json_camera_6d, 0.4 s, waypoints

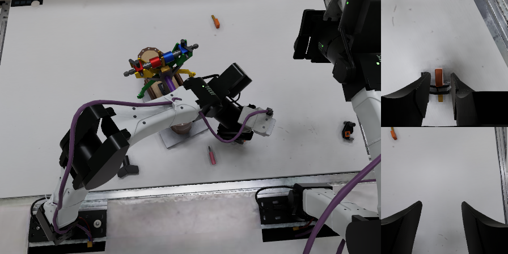R 277 -194 657, 1 -57 82, 100 1 0, 59. L 147 25 789, 69 50 53, -40 87 -31, 31. Camera 804, -1 -33 -94
{"right": {"position": [0.277, -0.194, 0.657], "rotation": [0.011, -0.821, -0.571, 1.000, 0.013, 0.000], "gripper": 0.059}, "left": {"position": [0.147, 0.025, 0.789], "rotation": [0.608, -0.002, -0.794, -0.397, 0.865, -0.306], "gripper": 0.031}}

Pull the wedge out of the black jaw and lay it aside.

{"right": {"position": [0.277, -0.194, 0.657], "rotation": [0.011, -0.821, -0.571, 1.000, 0.013, 0.000], "gripper": 0.060}, "left": {"position": [0.147, 0.026, 0.805], "rotation": [0.638, -0.006, -0.770, -0.371, 0.874, -0.314], "gripper": 0.030}}
